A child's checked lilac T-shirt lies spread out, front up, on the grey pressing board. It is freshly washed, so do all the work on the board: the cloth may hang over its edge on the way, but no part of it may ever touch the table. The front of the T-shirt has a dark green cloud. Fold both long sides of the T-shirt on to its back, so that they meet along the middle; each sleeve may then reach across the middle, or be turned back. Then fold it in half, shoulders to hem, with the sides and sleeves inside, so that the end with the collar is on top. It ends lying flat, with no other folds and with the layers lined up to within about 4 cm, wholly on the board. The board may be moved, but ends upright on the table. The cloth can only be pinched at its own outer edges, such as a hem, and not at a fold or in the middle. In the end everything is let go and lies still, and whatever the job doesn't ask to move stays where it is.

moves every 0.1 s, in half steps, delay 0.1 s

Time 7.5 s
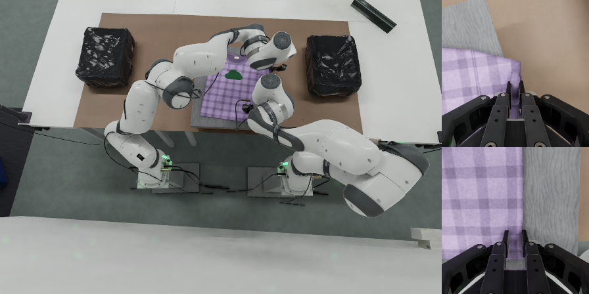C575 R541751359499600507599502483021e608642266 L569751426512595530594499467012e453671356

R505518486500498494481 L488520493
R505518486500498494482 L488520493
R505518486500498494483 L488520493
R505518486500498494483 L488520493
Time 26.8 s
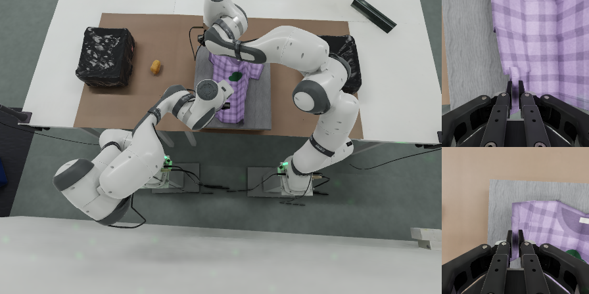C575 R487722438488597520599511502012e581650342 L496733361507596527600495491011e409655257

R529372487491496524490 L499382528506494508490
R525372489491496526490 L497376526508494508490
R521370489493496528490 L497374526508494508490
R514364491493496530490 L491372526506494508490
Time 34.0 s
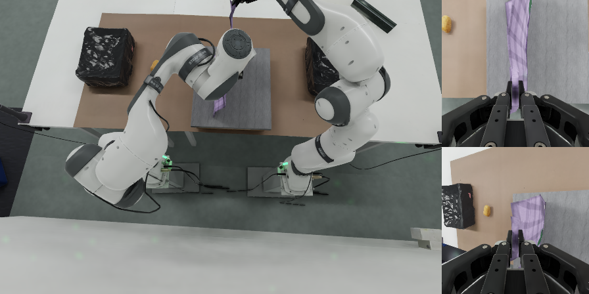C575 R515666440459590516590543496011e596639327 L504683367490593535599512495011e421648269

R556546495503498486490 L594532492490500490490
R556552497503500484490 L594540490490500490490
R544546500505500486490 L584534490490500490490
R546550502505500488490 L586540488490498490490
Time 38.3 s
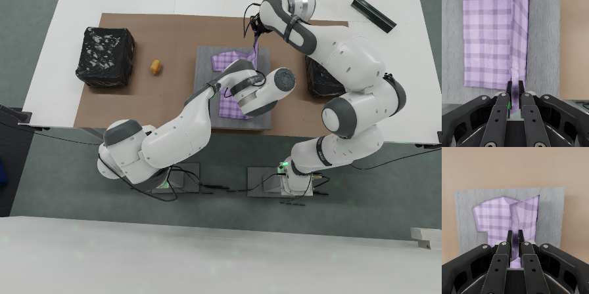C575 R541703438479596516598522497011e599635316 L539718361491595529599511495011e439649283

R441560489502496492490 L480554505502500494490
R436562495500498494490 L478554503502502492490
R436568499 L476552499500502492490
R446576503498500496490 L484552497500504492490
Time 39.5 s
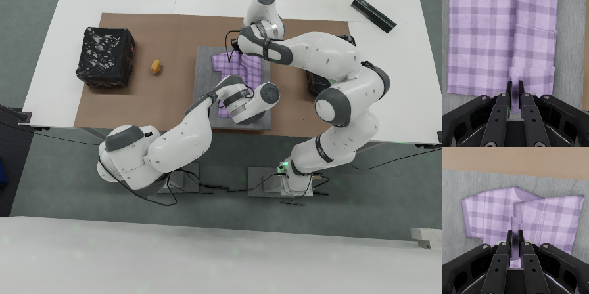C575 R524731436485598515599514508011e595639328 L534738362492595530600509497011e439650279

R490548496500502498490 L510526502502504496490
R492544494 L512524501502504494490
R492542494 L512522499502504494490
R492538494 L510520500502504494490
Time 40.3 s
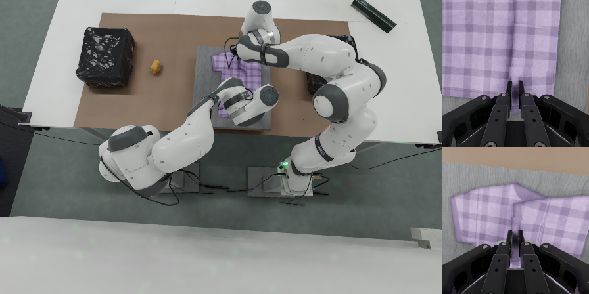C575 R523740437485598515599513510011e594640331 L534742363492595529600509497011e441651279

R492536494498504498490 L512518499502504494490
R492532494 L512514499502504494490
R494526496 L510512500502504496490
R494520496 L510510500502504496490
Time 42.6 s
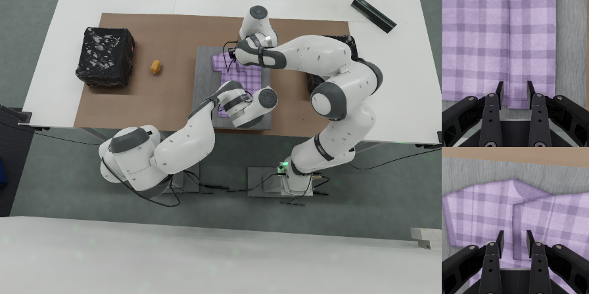C575 R522745436486598515599513508042e594641333 L535745363495595531600507495042e442652278

R500498500500500500508 L498500500500500500507
hold
hold
hold
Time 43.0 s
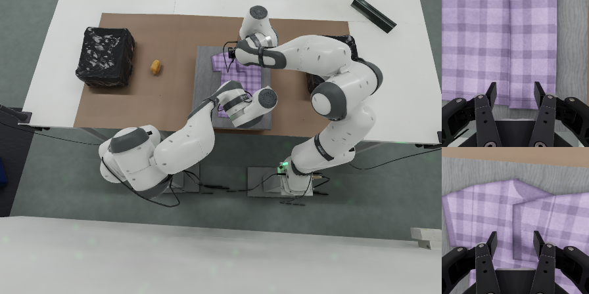C575 R522745436486598515599513508056e594641333 L535745363495595531600507495056e441652278

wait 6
R504476496 L502478494
R506454494 L502456490
R488424491492498496500 L481426485500502498500
R471402485484496495500 L459404482496502500500
R422426492473492489500 L412430492490504498500
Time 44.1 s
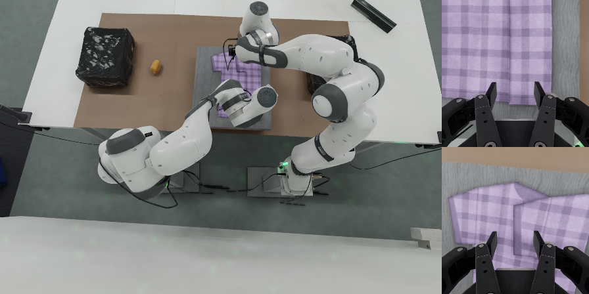C575 R522736436489598513599510508056e593641333 L535736362498595531600504495056e436650276

R376462502467490484500 L370468506484506497500
R353502515463490482500 L348508513480508495500
R345536531463490484500 L348532509478508495500
R372550540467492490500 L382534506482506493500
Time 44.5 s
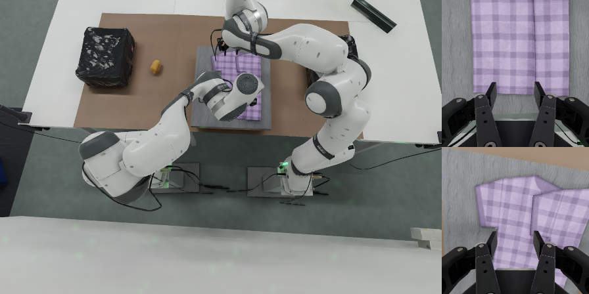C575 R509727432498600502599502512056e588646339 L518729363501597525600501491056e424647274

R402548543472496493500 L412528502488504495500
R442534535480498497500 L448516498
R469516525488500499500 L470508497
R485504513494500500500 L486504497
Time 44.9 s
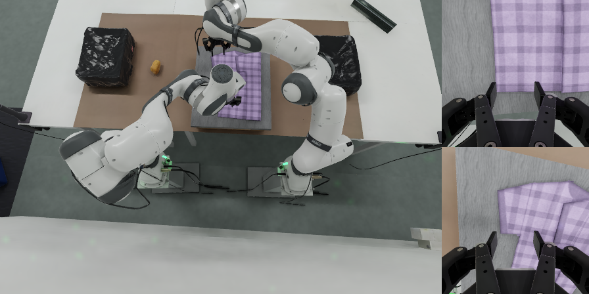C575 R496733436503599490599499515056e576663355 L506733364506598517599496489056e415644274

R492498502 L490502496
R496498496 L492504496
R496504494 L492506496
R496508494 L492506496
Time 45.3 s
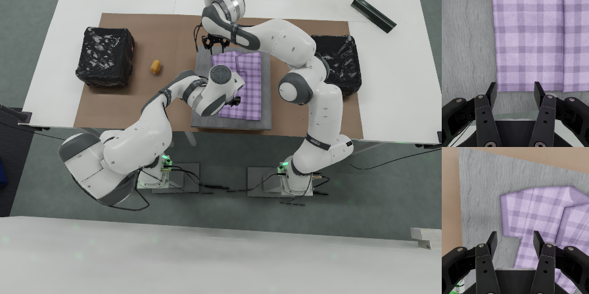C575 R495732438502599489599499514056e574666357 L505733364506598518599496489056e415645272

R496510498 L494506498
R496508500 L496504498
R498506502
hold
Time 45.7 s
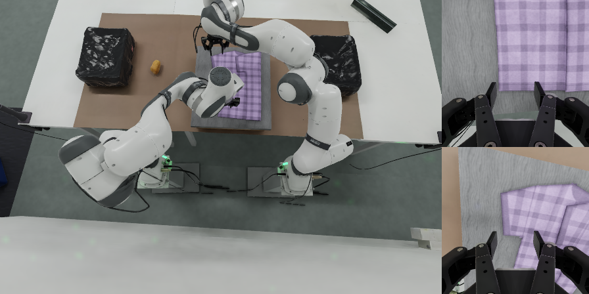C575 R494733437503599488599499515056e573667358 L505733364505598518599497489056e415646271

hold
hold
hold
hold
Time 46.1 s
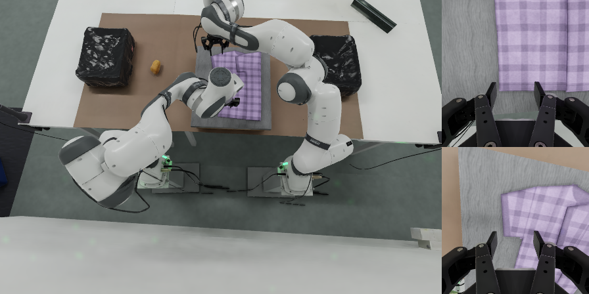C575 R494734438503599488599499514056e573667358 L504734364505598519599497489056e415646271

hold
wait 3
R490524496504498500500 L490522506502500500500
R480544495506498500500 L480540511504500500500
R478550495508498502500 L477546513
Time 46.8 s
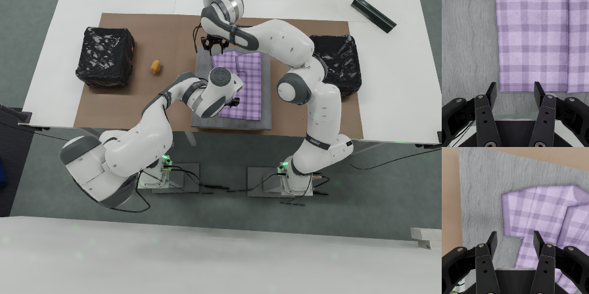C575 R493735437502599488599499515056e573668358 L504735364504598518599498489056e415646271

R480558497508500500500 L477552517506500500500
R486556501508502500500 L481550517506500498500
R490550502508504500500 L487546515506500498500
R492542502508504500500 L491540512506500498500
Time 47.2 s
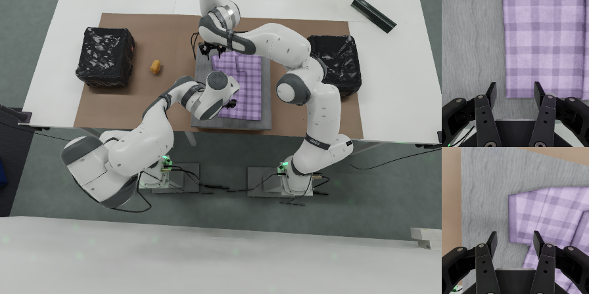C575 R490741436502599490599499517056e572668358 L500741366504598520599499489056e416646271

R492534502508504500500 L494534510
R496530502508504500500 L498530506
R498526504506504500500 L502528504
R500526504506504500500 L506528504
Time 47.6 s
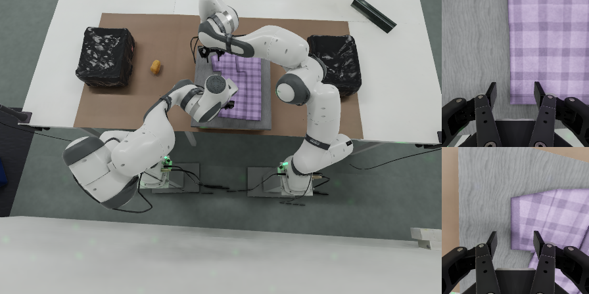C575 R489746436502600492599499517056e572668358 L499745367503598521599499490056e417647270

R500526504506504500500 L506528504
R500526504504504500500 L508528502
R500522504504504500500 L508524502
R500516504504504500500 L510520500
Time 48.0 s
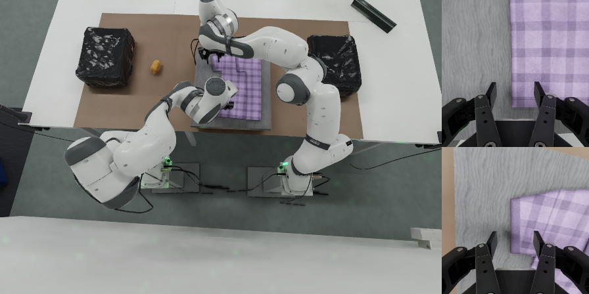C575 R489748436503600492599499517056e572668358 L498747367503597523599500490056e417647270

R498512506504504502500 L512516499
R498510506506504502500 L512514499
R498510506506504502500 L512514499
R500508502 L512514497
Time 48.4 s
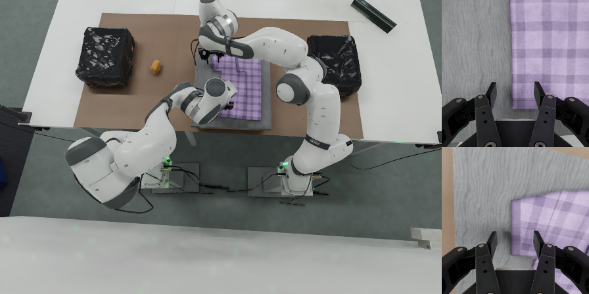C575 R489750437502600493599499516056e572668358 L498748368503597524599499490056e418647271

R504504500502502500460 L510512496496502496460
R506498500500502500460 L508510494496502498460
R506494500500502500460 L506506494498502498460
R506492500500500500462 L504500496498500500461
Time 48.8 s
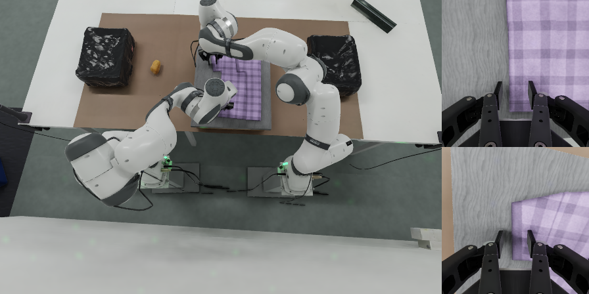C575 R489751437502600494599499515031e572668358 L499750368505597522599498489031e418646273

R504494498500500500478 L500496496500500500477
R502496498500500500488 L500494498502500500485
R500500498500500500489 L498492500502500500489
R500502498500500500489 L498494502502500500489
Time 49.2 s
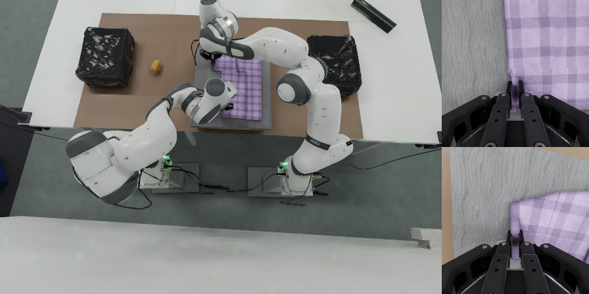C575 R489750437502600494599499515012e573667357 L500750367505598521599497489012e418645274

R498502498500500500489 L496494504502498500489
L496496504
L496498502
L496498502
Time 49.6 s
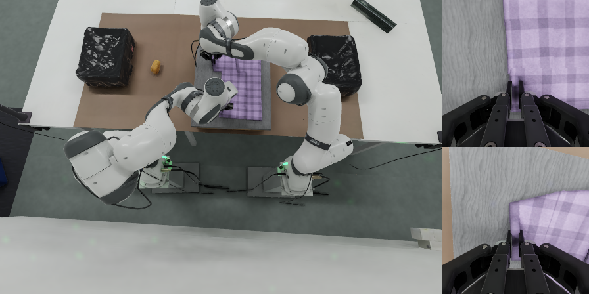C575 R489750436502600494599499515012e573667357 L500750367506598521599497489012e417645274

L496498502
L496498502
L496498502
L496498502
L496498502
L496498502
L496498502
L496498502
L496498502
L496498500
L496500500
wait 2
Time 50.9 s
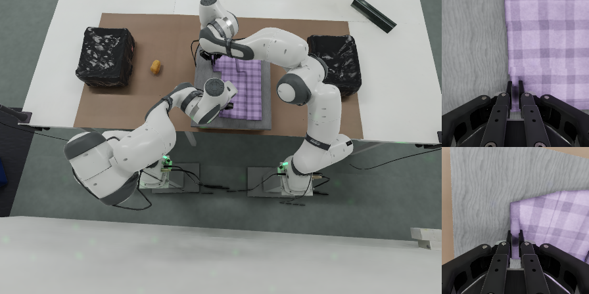C575 R489750436502600494599499515012e573667357 L500749367505597522599497489012e417645273

hold
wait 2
R510476502498502504490 L508484496500500506490
R522452501498504510490 L514468491500500508490
R534422498497506516490 L523446489499500512490
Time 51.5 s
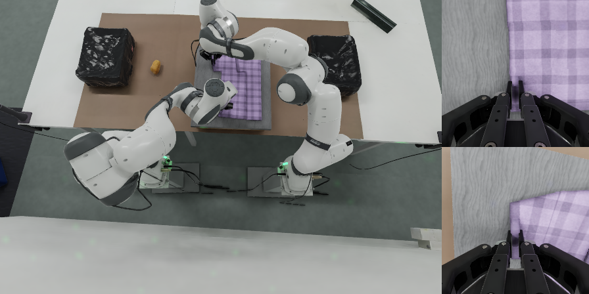C575 R489749437502600495599499515012e574666357 L499749367504597523599498489012e417645272

R544404492495506520490 L531430488499498514490
R549396486493506522490 L536420490501498516490
R551396482493502524490 L536420494501498516490
R551400480493502524490 L538422494501498516490
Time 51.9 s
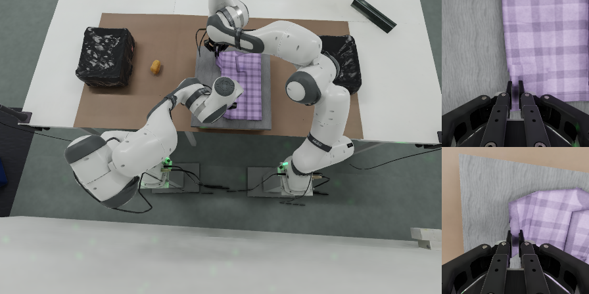C575 R495735439494600495599506509012e580659354 L502741365497597524599506490012e418646271

R551404480493502526490 L538424496499498516490
R559418479495502524490 L544432498499496516490
R565428481495504524490 L548440500497496516490
R551452482497502520490 L544456502495498512490
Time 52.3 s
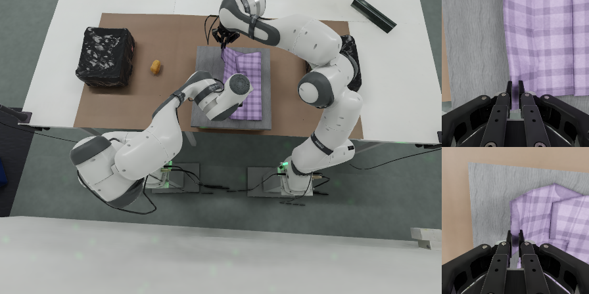C575 R503720438484599494598516505012e588651347 L506730363488596526599515492012e422647271

R557462481497502520490 L550464502492498510490
R563466481497504522490 L556468503490498510490
R551474484499502520490 L552474502490498506490
R563470485499504520490 L560472501488500505490
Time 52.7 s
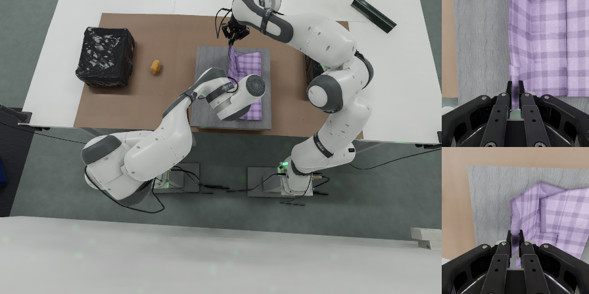C575 R513714437477597494597524501012e593645341 L511726363480593529597523495012e428649272

R569464485499504522490 L564470501486500505490
R555470487499504520490 L554472499486500503490
R568476489501506522490 L562474499486498505490
R574484488503506524490 L566476499486498507490
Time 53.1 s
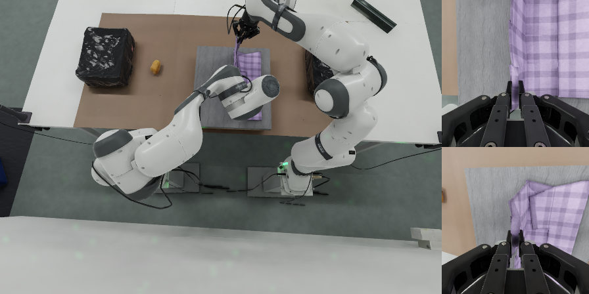C575 R523710436469595495595530496012e597641333 L517724363473592530596529496011e436649277

R558490489503504520490 L556478499486500503490
R564502491503504522490 L558482499486500503490
R564510491503506524490 L558486499488498505490
R568524491505508526490 L558492497488498507490
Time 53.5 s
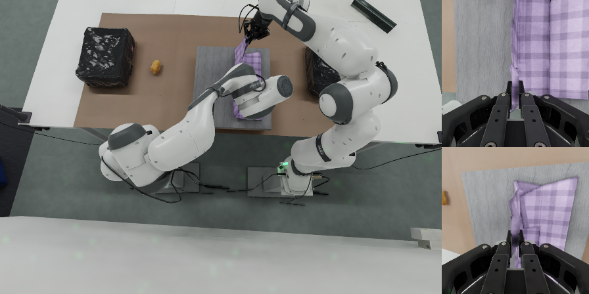C575 R532711436463593496593536493012e599638327 L523725362468590528594534497011e442651282

R572534493505508528490 L560496499490498506490
R562544493507508526490 L550500504492498508490
R550548492507506526490 L542504504496498508490
R534550494507506526490 L534508504496500510490
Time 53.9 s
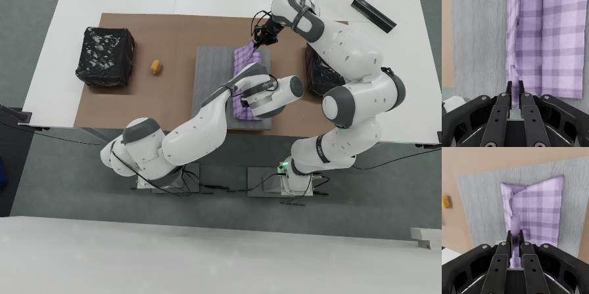C575 R544720435454589498588546488012e601637323 L528729362460588525591541498011e451655286

R522550495507504526490 L530512501496500508490
R516548499507504524490 L528514499496500508490
R512542501507504522490 L526514499494500508490
R506524504507502518490 L526502501494502504490
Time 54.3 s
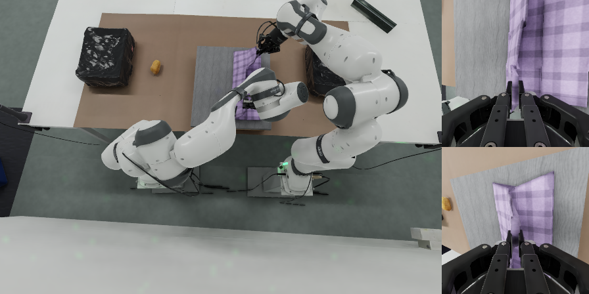C575 R547729434447585500584552486012e602637322 L528734362453585526588548500011e456659287

R504518508507502518490 L526500501492502502490
R500514510509500518490 L526496501490502502490
R501514514509500518490 L526496497490502502490
R501510514507500516490 L528492499490504498490
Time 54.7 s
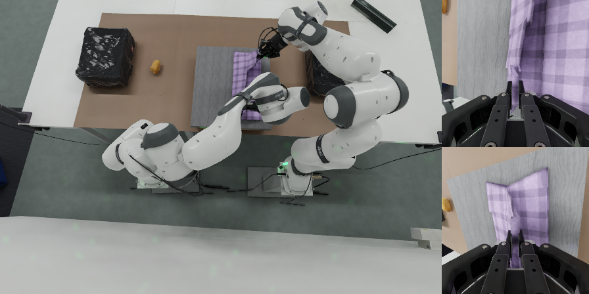C575 R548735433444583502582556486012e602637322 L528738362448581526584554502011e461664286

R499508516507500514490 L528490499490504498490
R497506518507500514490 L526490497488504499490
R497506518507500514490 L526488497488504499490
R497506518507500516490 L528490497488506499490
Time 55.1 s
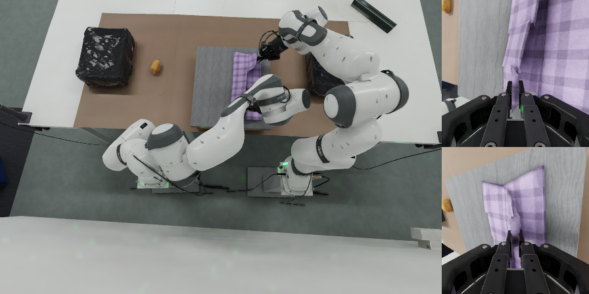C575 R548738432443582503581557486012e602637323 L527740363445579526582557503011e463666287

R497508518507500516490 L528490499488506499490
R499504518507500514490 L528488497488506497490
R499498518505500512490 L528484497488506495490
R497492520505500512490 L528480497488506493490
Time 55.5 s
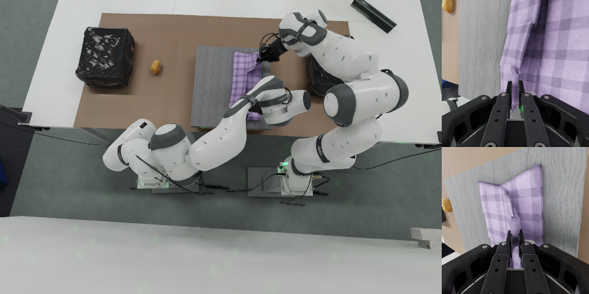C575 R549740432441581503580559486012e602637324 L527741363442577526581559504011e464668287

R495488520507500512490 L528478495488506493490
R495488520507500512490 L528478495488506493490
R495488520507500512490 L528478495488506493490
R497490516504500508490 L524478499490506494490
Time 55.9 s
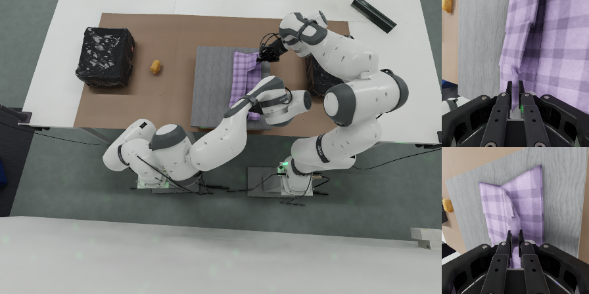C575 R548740433439579504578561486012e603637324 L528741362443579525581558501011e465668288

R499494514502500506490 L516482501492504496490
R496494510 L508490502
R494496508
R496496504
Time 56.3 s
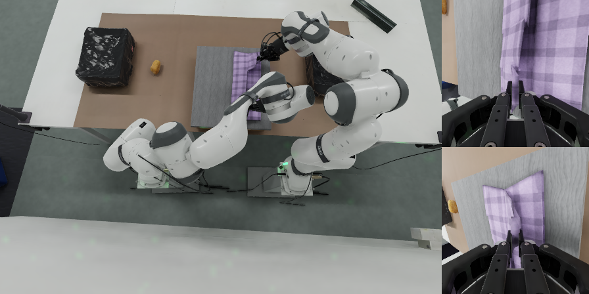C575 R549739434437578505577563487012e603637324 L531738363445580523582557498011e465668289

R496498502 L498502498
L498502498
R498498496
R498500496
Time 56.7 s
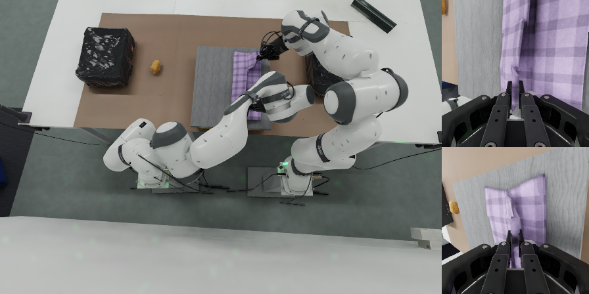C575 R548739435437578505577563487012e603637325 L531738363445580523582557498011e465668289

R498500494
R498500494
R498500496
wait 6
R500500498500500500534 L498500500502500498534
R500498498500500500534 L498500500502500498534
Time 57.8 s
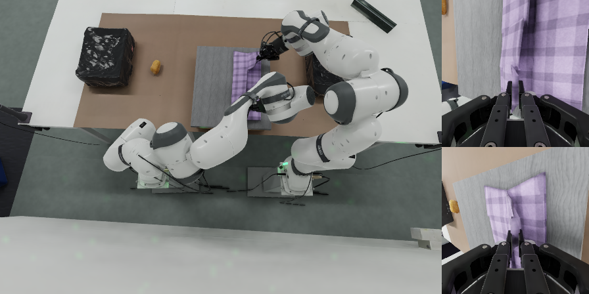C575 R548739435437577505576563487012e603637325 L531738362445580523582557498011e465668289

R500498498500500500534 L498502500500500500534
R500498498500500500522 L498504500500500500523
R500500498500500500509 L498504502500498500510
R500498500 L498504502
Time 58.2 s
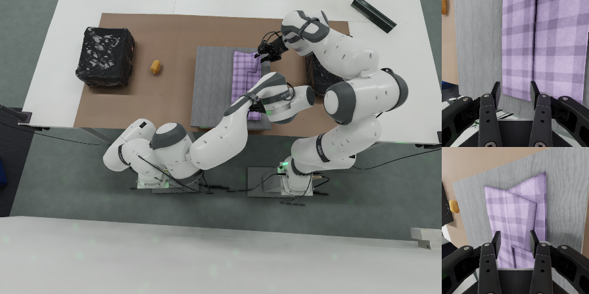C575 R548739435437577505576563487046e603637325 L531738362445580523582557498045e465668289

R502498500
R502500500
R502500500
R502498500
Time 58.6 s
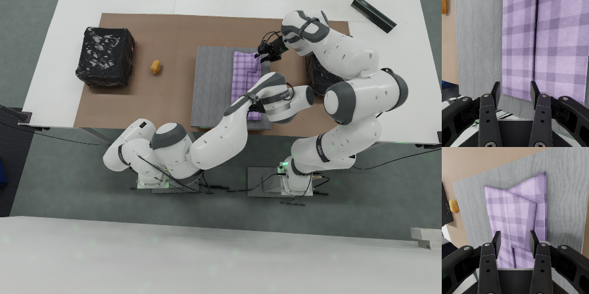C575 R548739435437577505576563487046e603637325 L530739362445580523582557498046e465668289

R502500500
R502500500
R502500500
R502500500
R514478499 L512480497504502494500
R524458497498498502500 L522460493508504490500
R540432500502488500500 L528432503507516480500
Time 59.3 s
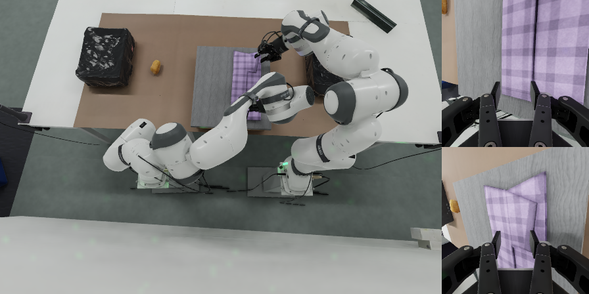C575 R548738434437577504576563487046e603637325 L531738363445580524583556499046e465668288

R554412505506480498500 L531408511503526474500
R549436514519464487500 L508426542487542473500
R535468520531452479500 L479456571471556477500
R517498525537442474500 L457490596459564482500
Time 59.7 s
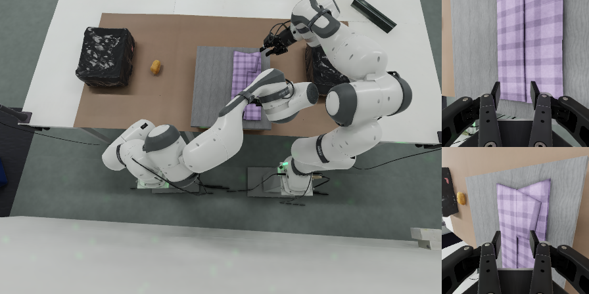C575 R554726436437578502578563502046e604637323 L537726368462586533588545486046e459662288

R505514528539438472500 L445512603455568484500
R498520532537434474500 L447518601457572484500
R496522538537432474500 L455516596461576484500
R496522542535432474500 L464514594465578482500
